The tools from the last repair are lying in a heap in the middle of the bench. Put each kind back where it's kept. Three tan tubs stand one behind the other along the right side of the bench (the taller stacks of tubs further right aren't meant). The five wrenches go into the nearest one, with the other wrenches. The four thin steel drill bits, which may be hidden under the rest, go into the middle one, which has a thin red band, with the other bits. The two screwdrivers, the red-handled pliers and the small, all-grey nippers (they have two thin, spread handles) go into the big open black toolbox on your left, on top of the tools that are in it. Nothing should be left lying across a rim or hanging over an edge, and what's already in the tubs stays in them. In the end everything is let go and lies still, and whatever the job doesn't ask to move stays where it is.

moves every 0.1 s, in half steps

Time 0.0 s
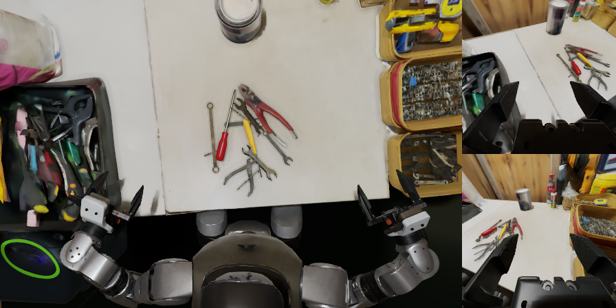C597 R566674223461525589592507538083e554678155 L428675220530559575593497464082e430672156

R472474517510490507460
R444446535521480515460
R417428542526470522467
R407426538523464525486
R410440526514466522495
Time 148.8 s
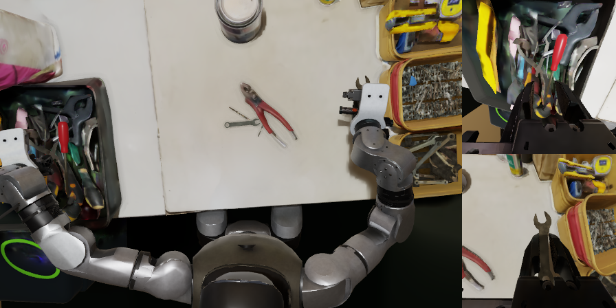C597 R561688268516575565599485494014e569661202 L378679231477596515596520519032e420633196

R573484482500524494490
R592478478501528490490
R563486484501520493490
R568488479500522494490
R576486474499524493490
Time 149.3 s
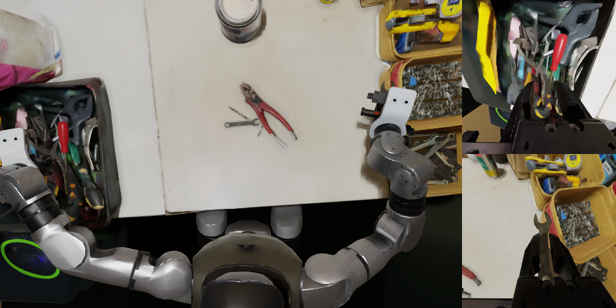C597 R575685265528574562596481479014e572659199 L378679231477596515596520519032e420633196

R592486467498530490490
R566490475499520493490
R565492471499522493490
R575492464496526493490
R587494454494532492490
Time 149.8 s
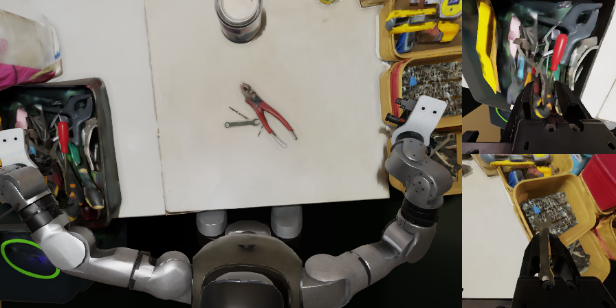C597 R587684260539573556591478466014e574657195 L378679231477596515596520519032e420633196

R565492465496524493490
R562500460493522493490
R566504453491524494490
R579510440490530493490
R558502458494524494490
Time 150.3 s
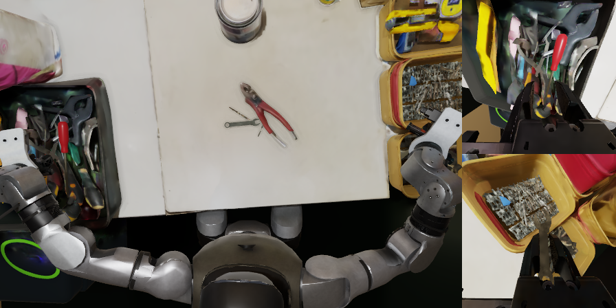C597 R601686250550576543583473451014e576655191 L378679231477596515596520519032e420633196

R555504453491522494490
R560508444487526493490
R569514430484530493490
R552508450490522493490
R550508446490522493490
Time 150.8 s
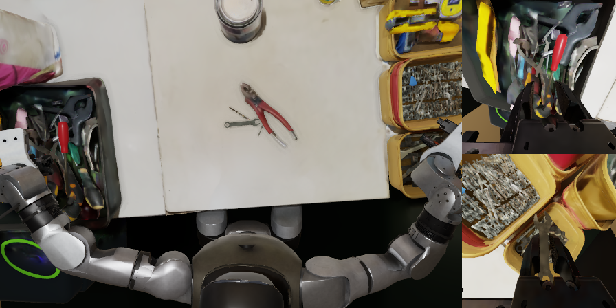C597 R609690241555578530575469441014e577655188 L378679231477596515596520519032e420633196

R553510437487524493490
R560518424484530493490
R546508444487522493490
R539524454490520493490
R535544453490518496490
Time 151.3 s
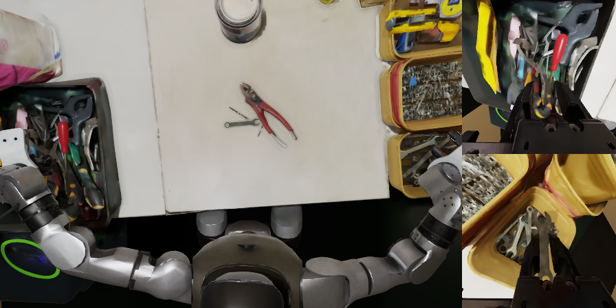C597 R616696231559579515565465432014e577656185 L378679231477596515596520519032e420633196

R539556449489520494490
R531538457489514494490
R522534471493508493490
R517536480496502493490
R514540483493502493490
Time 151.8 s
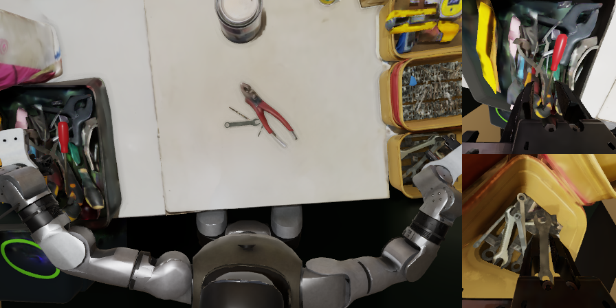C597 R619706226559580510561464429014e576660184 L378679231477596515596520519032e420633196

R518528484494502492490
R515524484494502492490
R517514486494502492490
R515512484493500493490
R515508484493500493490
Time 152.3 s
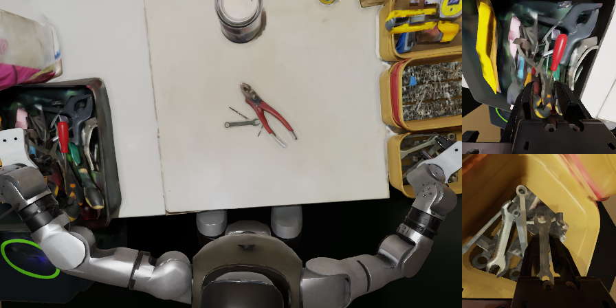C597 R619712226560580509560463429014e575662185 L378679231477596515596520519032e420633196

R514508486496500493490
R514508486496500493490
R514508486496498493490
R511512483494498494490
R510510482493500496490
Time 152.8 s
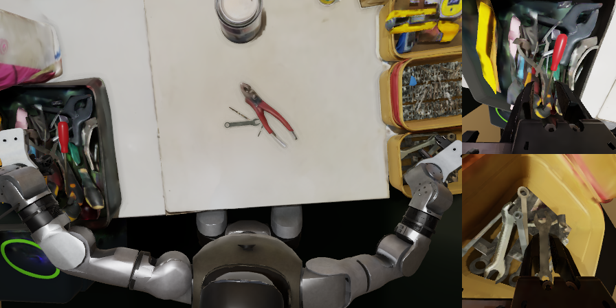C597 R620713227562578511560463429014e574663185 L378679231477596515596520519032e420633196

R508508480491500497490
R508508477491500497515
R508508477491500497515
R508506477491502497512
R511498483493502496500
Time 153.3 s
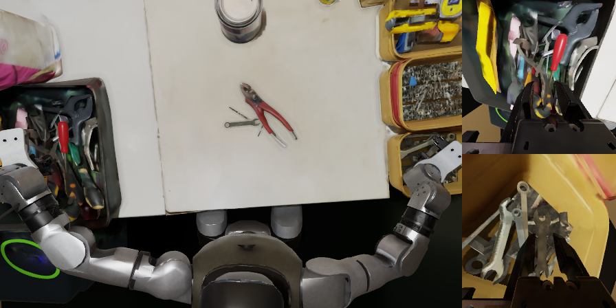C597 R619715226561578510561462430027e574663185 L378679231477596515596520519032e420633196

R510498484493502496500
R507498490
R506498494
R504498496
R503498494
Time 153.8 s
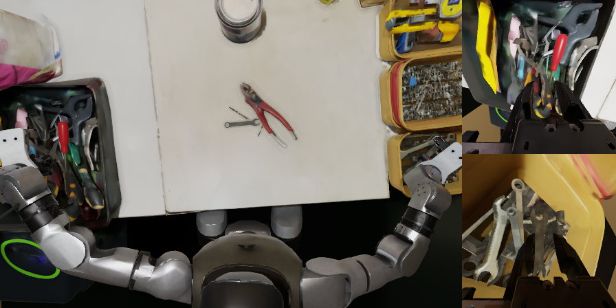C597 R620714225562578508560460431027e574663185 L378679231477596515596520519032e420633196

R503500497
R501500499
hold
hold
R499454499501502501500
R500408497501504504500
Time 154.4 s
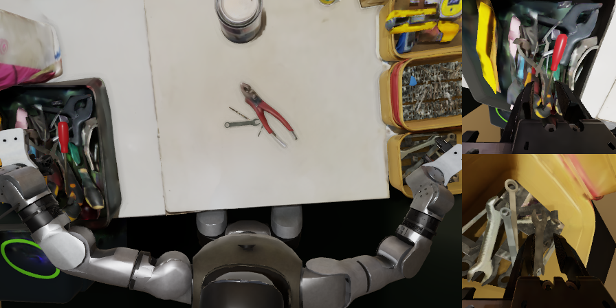C597 R622710223564577505558457431027e575662184 L378679231477596515596520519032e420633196

R483382526507492504500
R462392553511480508500
R453422568514472506500
R451446575517470505500
R451468573517470505500
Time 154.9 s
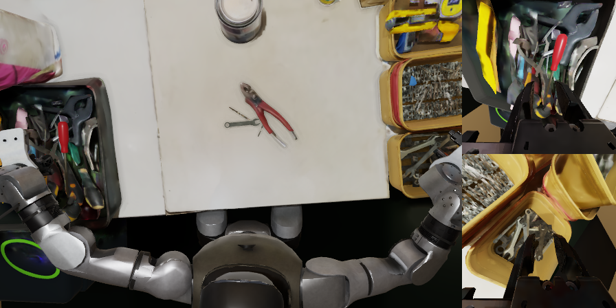C597 R617692232561577517566461436027e577655185 L378679231477596515596520519032e420633196

R451470573518470504500
R446474573517468503500
R446474570517470503500
R440476567516470504500
R437478564516470504500
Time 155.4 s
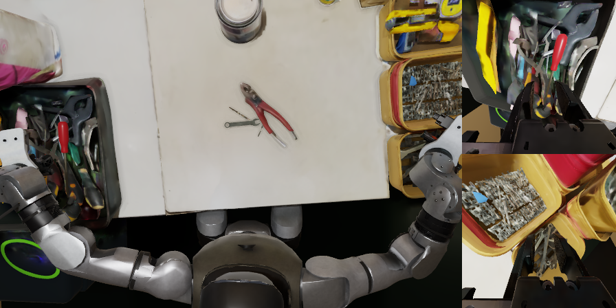C597 R606686247553575540580470449027e577654189 L378679231477596515596520519032e420633196

R437482561513470504500
R433488557511468506500
R427492555510468507500
R426494550509468506500
R421500546507468507500
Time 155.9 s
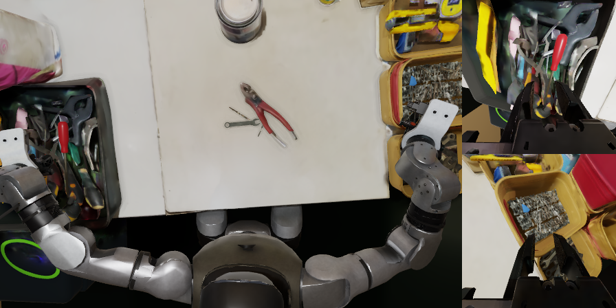C597 R593685257542573554590475464027e576655193 L378679231477596515596520519032e420633196

R418506540504468507500
R416510538503468508500
R414512533503468508500
R413516529503468508500
R408520528502466510500
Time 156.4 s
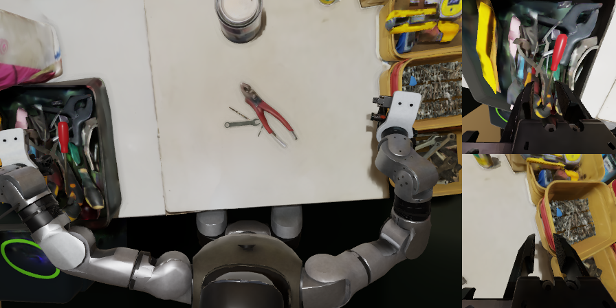C597 R576689264524575562597479487027e573658197 L378679231477596515596520519032e420633196

R408518525502466510500
R408518522500468508500
R407520518499468510500
R432510515500478508500
R434508511501478507500
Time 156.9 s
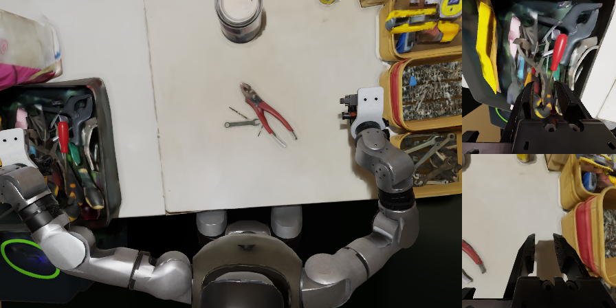C597 R560695267508578562598484507027e570660200 L378679231477596515596520519032e420633196

R421510509500476508500
R404514509502470510500
R431504508503478508500
R432506504501478507500
R419504505502474510500
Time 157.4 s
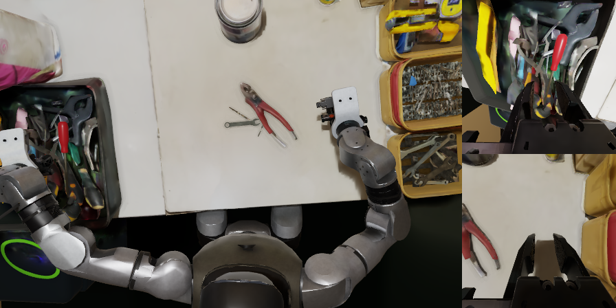C597 R547699266496579561597488523027e568663203 L378679231477596515596520519032e420633196

R404510504500468511500
R429504504501478507500
R431502499501478507500
R419502494503474508500
R402504491502468510500
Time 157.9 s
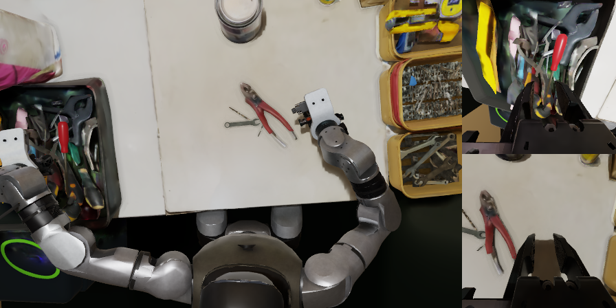C597 R532703265483580557591492540027e564665206 L378679231477596515596520519032e420633196

R426498495503476508500
R428496494503476508500
R419498488502474510500
R401500484502468510500
R428496491503476508500
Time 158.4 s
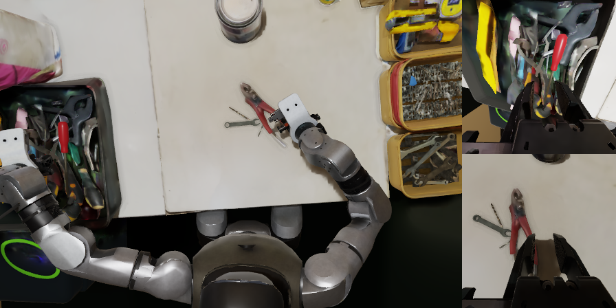C597 R518706262470581551583496555027e560667208 L378679231477596515596520519032e420633196

R428494485503476508500
R421494481503472508500
R408494477502468510500
R431492482503476508500
R440496486503482508500
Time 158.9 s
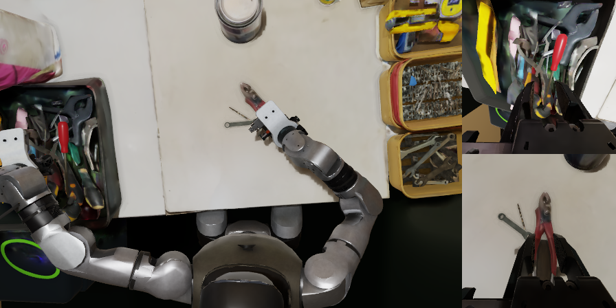C597 R506708258460580545574498568027e556669211 L378679231477596515596520519032e420633196

R445498491504484507500
R440498489503482508500
R452496495503486506500
R458494495503488506500
R462492496503490506500
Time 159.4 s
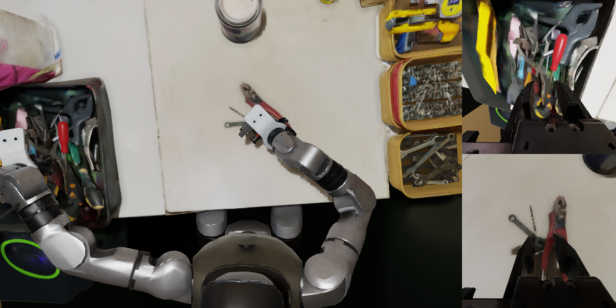C597 R500710255456580542568499573027e553670212 L378679231477596515596520519032e420633196

R465490496501490507500
R466488498501490507500
R467488499503490506500
R466488498504490507500
R466488498504492507500
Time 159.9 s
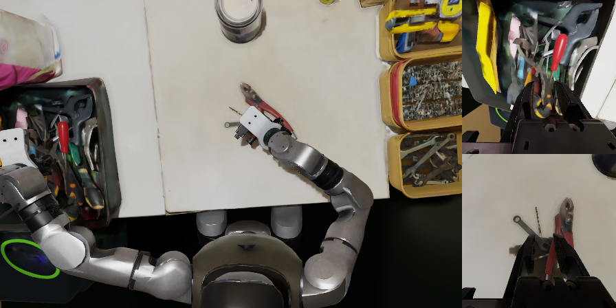C597 R497711255454580540565499576027e552670212 L378679231477596515596520519032e420633196

R470486499503494508500
R475486497501494507500
R480486500503496506500
R480486500503496506500
R480484500503496506500
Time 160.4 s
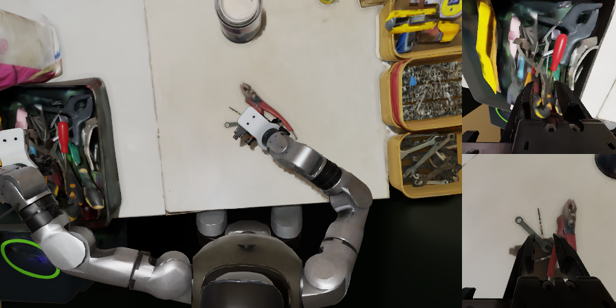C597 R496712254454579539565500576027e551670212 L378679231477596515596520519032e420633196

R480484500503496506500
R483486500501496504500
R489490500
R494494500
hold
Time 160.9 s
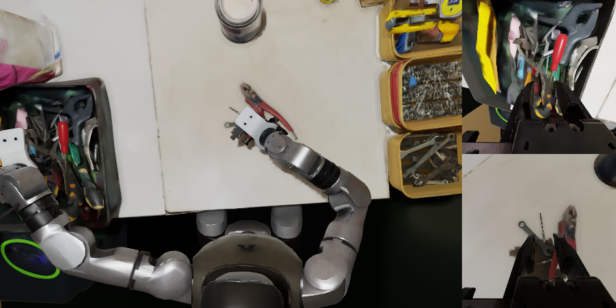C597 R494710255452578540563500577027e550670213 L378679231477596515596520519032e420633196

hold
hold
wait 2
R494510503496492496492
R490518507491486489492
R490530510489482483495
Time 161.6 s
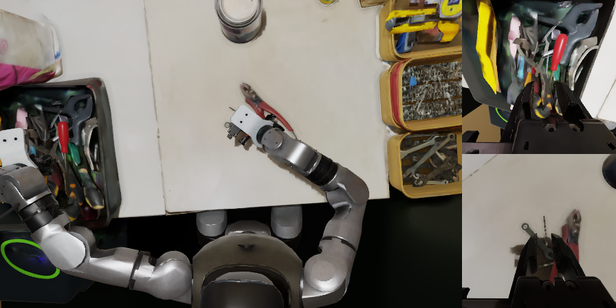C597 R491710255451580534558501581021e548668216 L378679231477596515596520519032e420633196

R494536511487482482500
R497540511491490486500
R493536513496496493500
R494536514
R495530517
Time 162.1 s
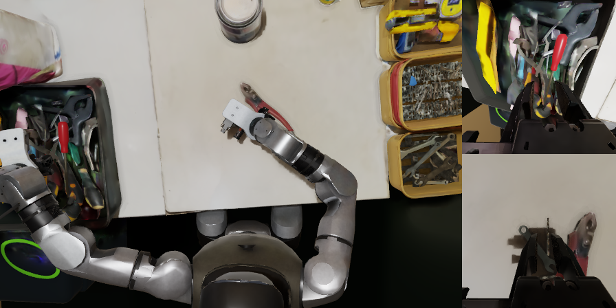C597 R488717256453585526553504585020e542666219 L378679231477596515596520519032e420633196

R495526517
R494522514
R502514510
R509514503
R511514500500502494480
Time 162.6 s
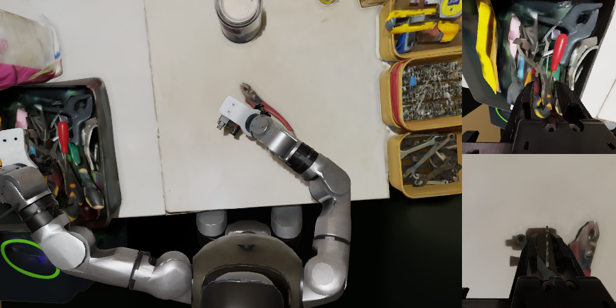C597 R486718259452583527553503585020e539666220 L378679231477596515596520519032e420633196

R513514498500502494480
R516514501501502493491
R517514503501502493500
R516514501501502493500
R516514501499502493500
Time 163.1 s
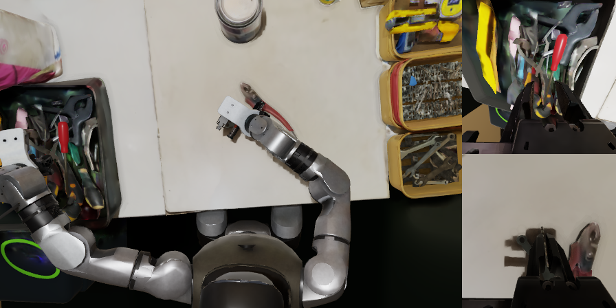C597 R485718259451583527552503585003e539666220 L378679231477596515596520519032e420633196

R517496500499502493498
R517480500499502493498
R514450500
R499420499
R494404500
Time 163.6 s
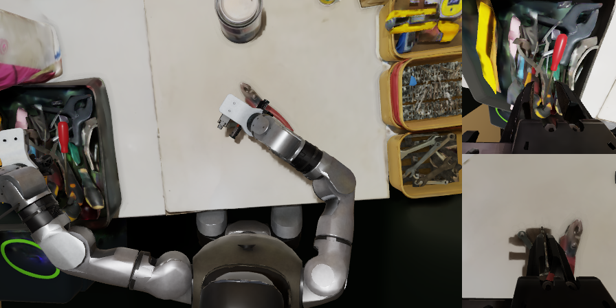C597 R488712259455585528553500585003e541663221 L378679231477596515596520519032e420633196

R496406496
R497438497
R499470499
R500492500
R499494501
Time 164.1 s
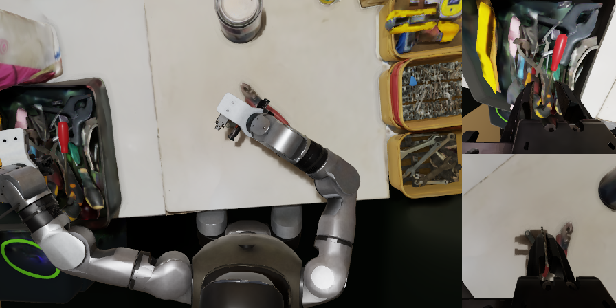C597 R488701259455585527553501585003e541659224 L378679231477596515596520519032e420633196

R499492501
R499494501
R499496501
R500496503
hold
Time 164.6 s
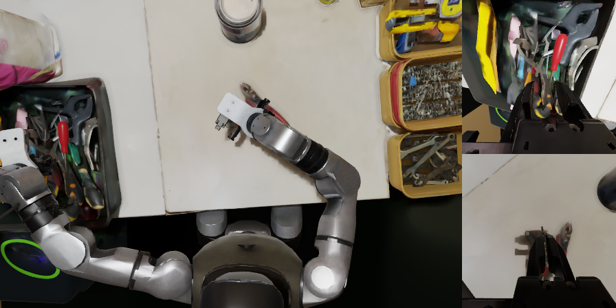C597 R488700259455585527553501585003e541658224 L378679231477596515596520519032e420633196

hold
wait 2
R521492521501510501498
R543486539501522499498
R560480553503530497498
R543486536501520499498
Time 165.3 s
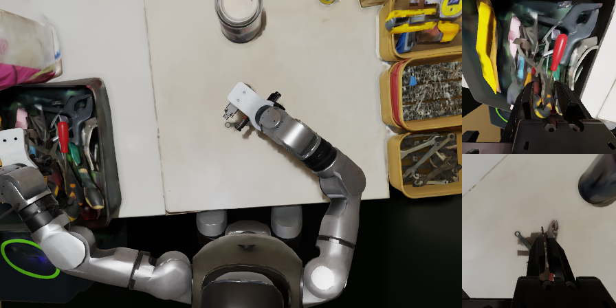C597 R494697265458585533562500578003e543657224 L378679231477596515596520519032e420633196

R548486533500520500498
R554484536501524499498
R567478546501530499498
R547484532500520500498
R553482529500522500498
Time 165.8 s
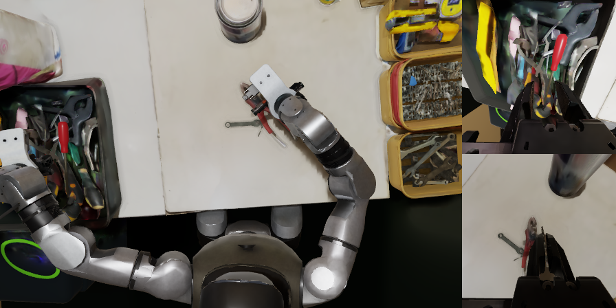C597 R505694273465584541575499566003e547654224 L378679231477596515596520519032e420633196

R558480529501524499498
R573474537503530500498
R551482528501520499498
R553484523501522501498
R561480526503524500498
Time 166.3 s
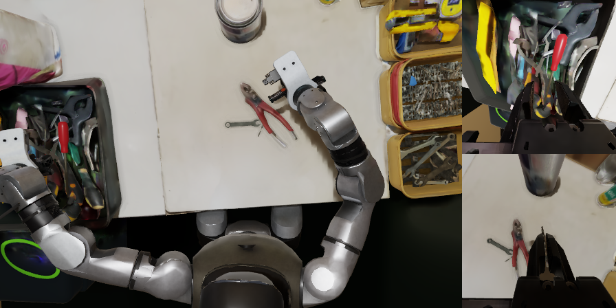C597 R517689279472583548585499553003e550651223 L378679231477596515596520519032e420633196

R578474532503530500498e523474494
R554486519500522500498
R551488516501522501498
R561488515501524501498
R579480519503530500498
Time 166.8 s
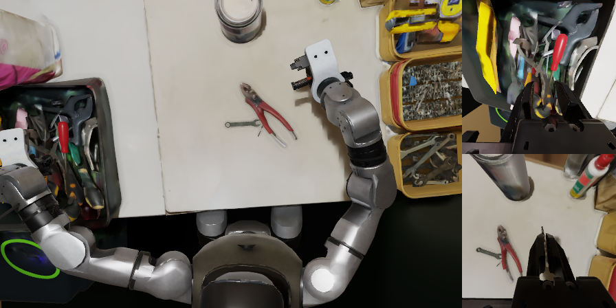C597 R529685284480582554593498538003e553647222 L378679231477596515596520519032e420633196

R584482518503532500498
R584484515503534500498
R581488512501532501498
R585490508501532501498
R588492505501534499498
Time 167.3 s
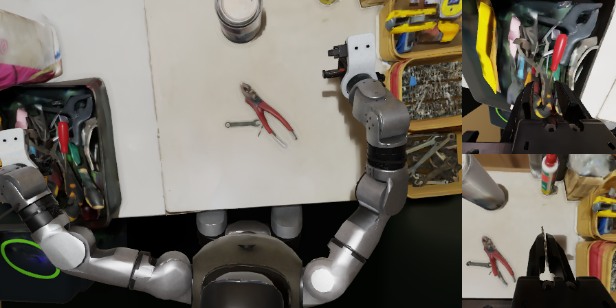C597 R548681287493581559599500512003e557645221 L378679231477596515596520519032e420633196

R585494502501532499498
R585498496499532499498
R590498493500534497498
R586498492500532497498
R588498488500534497498
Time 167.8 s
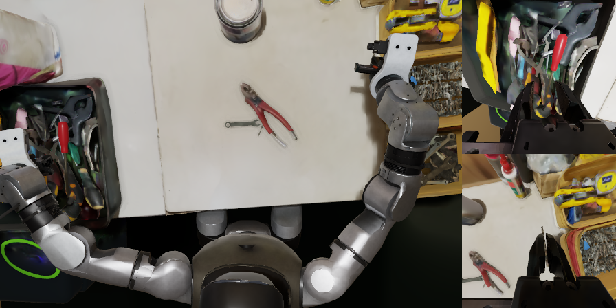C597 R565680286506580559599501489003e560643219 L378679231477596515596520519032e420633196

R592502481499534496498
R587498482501532496498
R587500479501532496498
R590504471499534496498
R586506469499534496498
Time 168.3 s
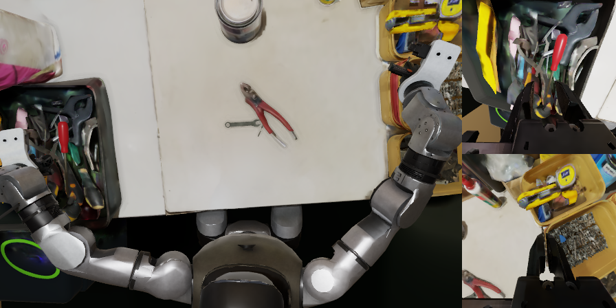C597 R582678283520579558594502465003e562641217 L378679231477596515596520519032e420633196

R584506465499534496498
R584506462499534496498
R579506462497532497498
R575524464497530497498
R573544462497530494498
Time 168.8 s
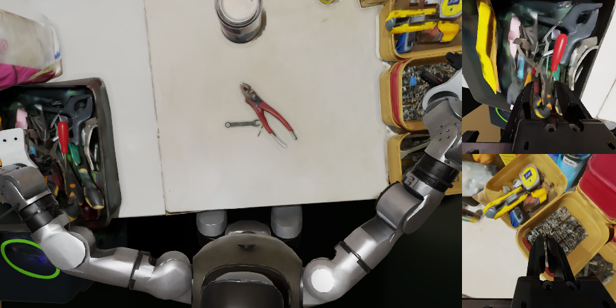C597 R597680277533578553583502445003e564640215 L378679231477596515596520519032e420633196

R568546465499526493498
R544548476499516496498
R523544488500508497498
R511546491
R504542493
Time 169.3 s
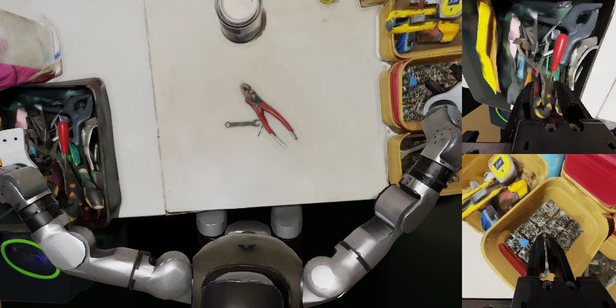C597 R604689273539578549577501437003e565645213 L378679231477596515596520519032e420633196

R506532494
R503522497
R506520494
R507522490496502496498
R508524489494502497498
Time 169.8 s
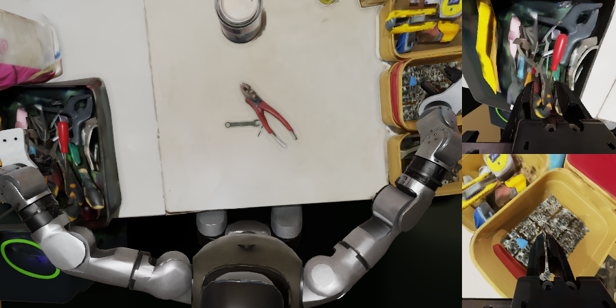C597 R604693273539577550577502437003e565648213 L378679231477596515596520519032e420633196

R506520491
R506520489
R510518487496500493498
R507514490496500496498
R504506496
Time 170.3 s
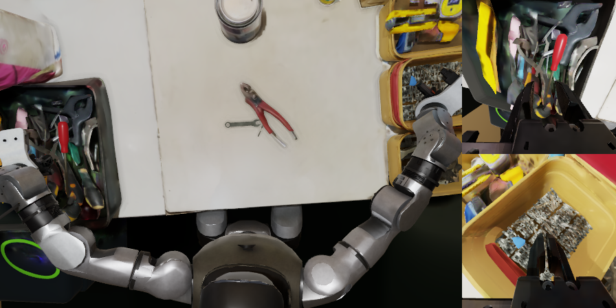C597 R604696272539578549577502436003e565650213 L378679231477596515596520519032e420633196

R506504494496500496515
R506506491494498494515
R507506493494498494511
R507506493496500496500
R507506490
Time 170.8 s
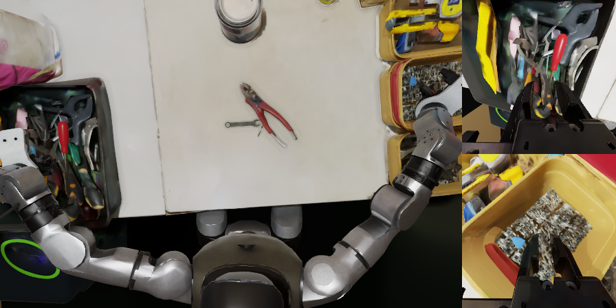C597 R604697272539578549577502436016e565650213 L378679231477596515596520519032e420633196

R504502496
hold
hold
hold
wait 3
R499454504500498500500
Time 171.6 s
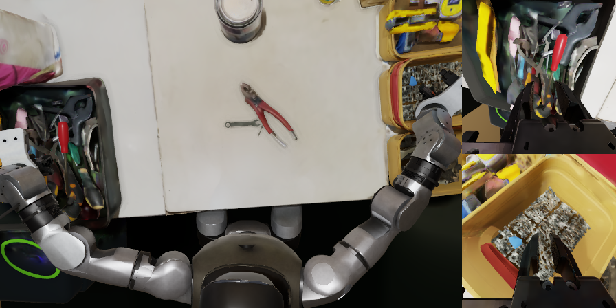C597 R605697271540578548577500436016e566650212 L378679231477596515596520519032e420633196

R496408507
R478402514497484497519
R455430517493470496519
R438474526491460494511
R432500529491456492500
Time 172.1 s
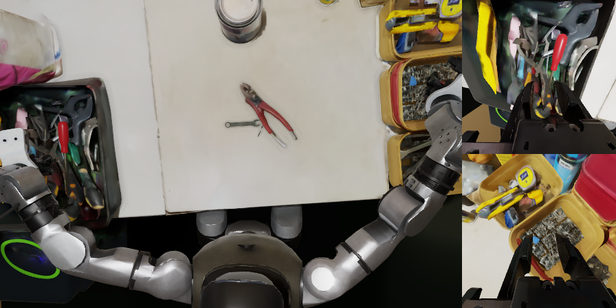C597 R598680276533577554585500447035e566641214 L378679231477596515596520519032e420633196

R427518532493454493500
R418520535493452493500
R445520519493470496500
R446518515494470494500
R437514519497464497500
